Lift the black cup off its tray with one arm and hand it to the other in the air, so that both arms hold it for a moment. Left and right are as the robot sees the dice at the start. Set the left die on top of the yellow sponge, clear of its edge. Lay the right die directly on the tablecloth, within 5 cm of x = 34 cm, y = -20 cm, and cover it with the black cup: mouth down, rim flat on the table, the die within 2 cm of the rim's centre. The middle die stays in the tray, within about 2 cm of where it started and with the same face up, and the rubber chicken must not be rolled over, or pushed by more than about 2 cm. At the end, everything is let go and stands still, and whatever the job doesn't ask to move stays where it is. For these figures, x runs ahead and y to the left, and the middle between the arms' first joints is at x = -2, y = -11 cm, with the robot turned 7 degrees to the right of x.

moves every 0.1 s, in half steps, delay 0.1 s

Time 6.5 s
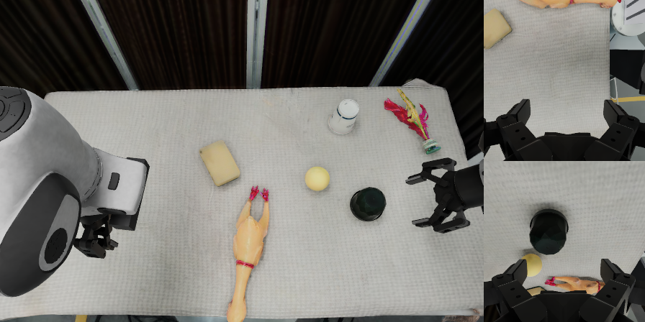C566 R592691311445584501496499400085e573569227 L449651292501600499489499401085e433567175

R512526532502496517500
R508524527501496514500
R504522525502496513500
R503518524502496513500
R501518523502498513500
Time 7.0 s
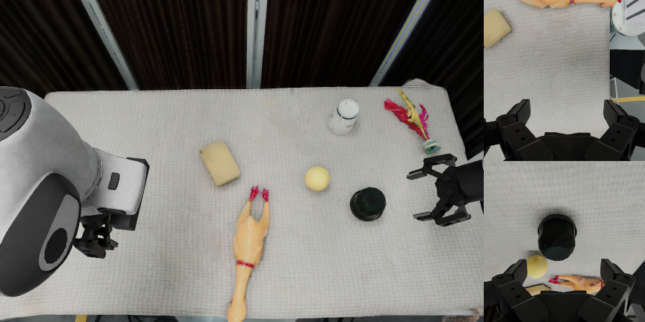C566 R594695315440580500498499400085e575574235 L449651292501600499489499401085e433567175

R504516523502498513500
R504516518501498510500
R501512514502498508500
R499508511502498508500
R495504509502498508500
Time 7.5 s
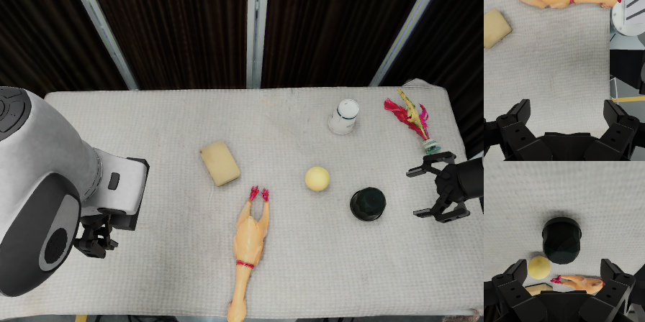C566 R595697317438578500498499400085e577576239 L449651292501600499489499401085e433567175

R495502509501498507500
R496504507502500505500
R496504507502500505500
R497506505502500505500
R497506505502500505500
R497506505502500505500
R497506505502500505500
R497506505502500505500
R497506505
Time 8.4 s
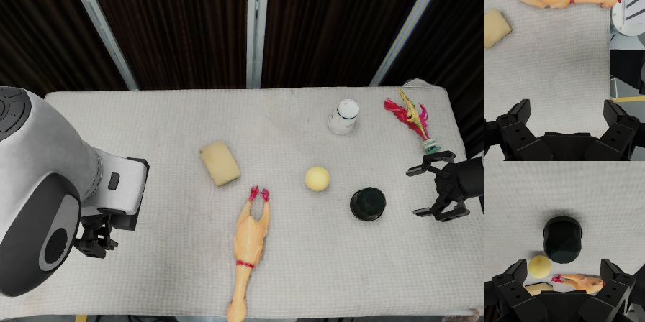C566 R595697317437578500498499400085e577577239 L449651292501600499489499401085e433567175

R498504504
hold
hold
hold
R499496502
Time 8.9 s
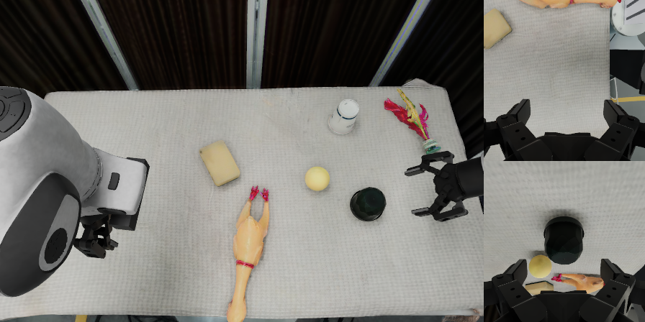C566 R595697318436577501499500400085e578578240 L449651292501600499489499401085e433567175

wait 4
R489508499
R482518499
R463538500
R453556499
R461552497
R463554493
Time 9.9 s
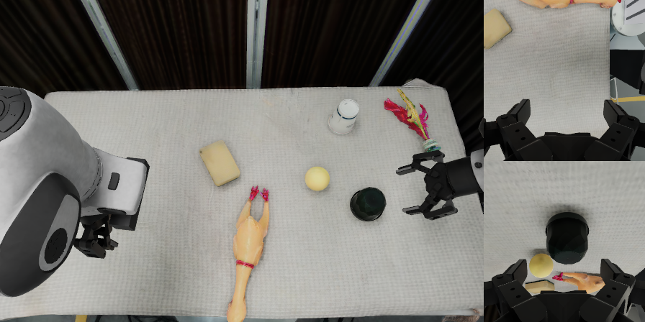C566 R589702319434575500499500400085e577579242 L449651292501600499489499401085e433567175

R466548491
R468542492
R471538491
R474532490
R478528490
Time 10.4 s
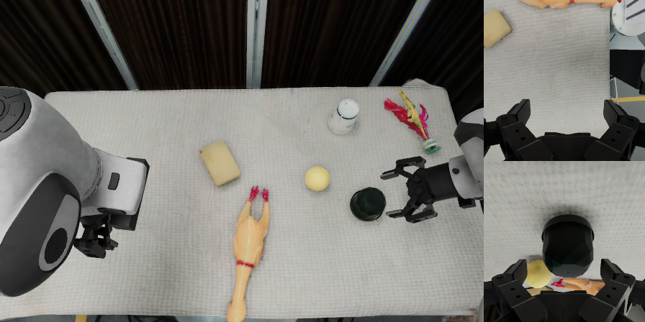C566 R584709319434575500499499400085e577581245 L449651292501600499489499401085e433567175

R481524489
R482524490
R487520491
R485520490
R485520490
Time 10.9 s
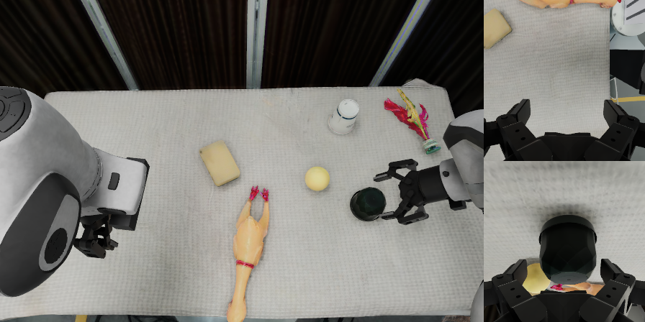C566 R582712319434575500499499400085e576582246 L449651292501600499489499401085e433567175

R488518489
R490514490
R494512490
R494508490
R496508491
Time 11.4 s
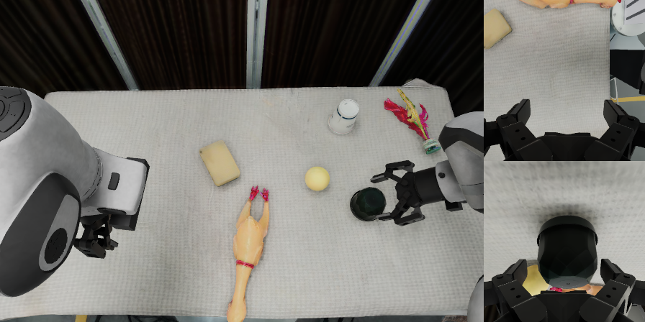C566 R581713319434575500499499400085e576582246 L449651292501600499489499401085e433567175

R496508491
R496508491
R496508491
R496508491
R494506490
R496500491
R498496495
R502492496
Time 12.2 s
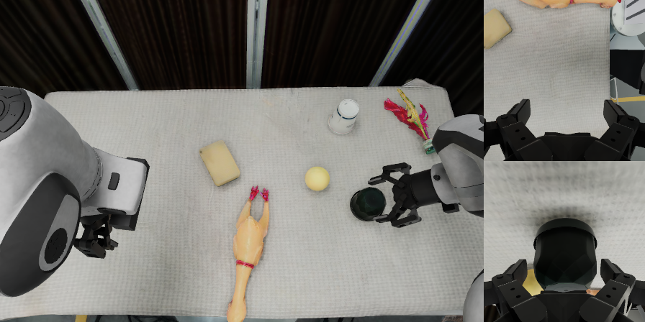C566 R579715318435576500499499400085e575582247 L449651292501600499489499401085e433567175

R504490497
R504490497
R504490497
R502490496
R499492497
R497492496
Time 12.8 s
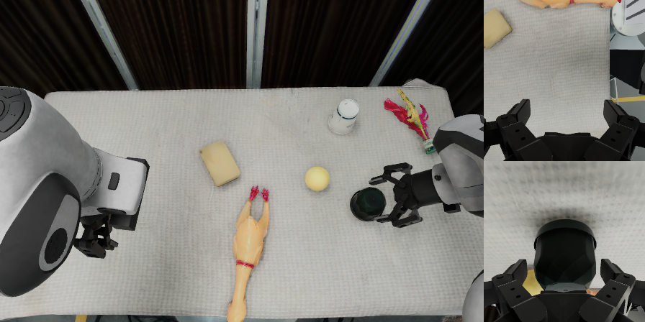C566 R580715318436577500499500400085e575582246 L449651292501600499489499401085e433567175

R497496496
R497496496
R499498497
hold
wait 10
R500500500500500500460
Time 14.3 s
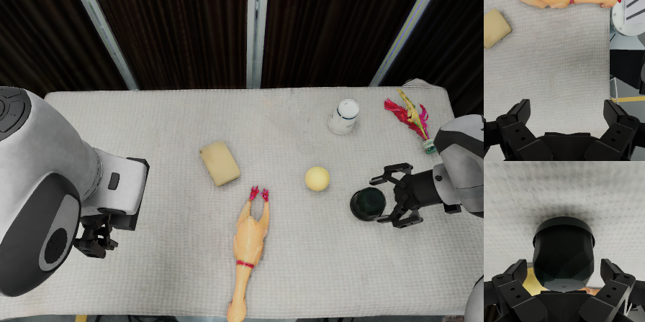C566 R580714318436577501499500400085e575581246 L449651292501600499489499401085e433567175

R500500500500500500460
R500500500500500500460
R500500500500500500460
R500502500500500500460
R500502500500500500460
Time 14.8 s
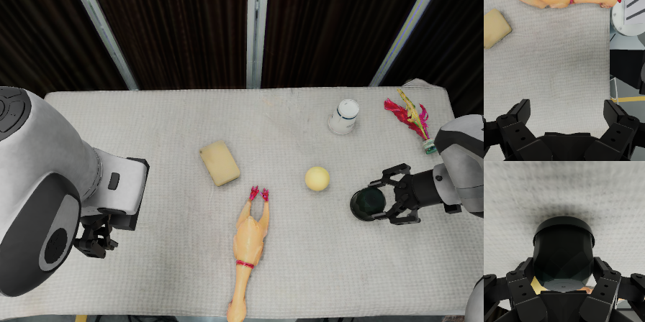C566 R580714318436576501499500400066e574581245 L449651292501600499489499401085e433567175

R500502500500500500460
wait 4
R500498500
R501494498
R500484496497500501490
R499472493
R497452494
R494436490
R480418487
